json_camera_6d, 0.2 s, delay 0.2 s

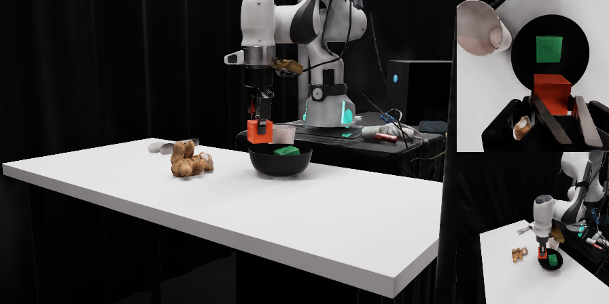R 80 -61 1352, 1 98 22, 23 21 -95, 48. Camera 325, -1 -98 -19
{"arm": {"position": [0.080, -0.061, 1.352], "rotation": [0.972, -0.060, 0.226, 0.233, 0.208, -0.950], "gripper": 0.048}}

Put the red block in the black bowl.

{"arm": {"position": [0.096, -0.059, 1.349], "rotation": [0.956, -0.062, 0.288, 0.294, 0.180, -0.939], "gripper": 0.009}}
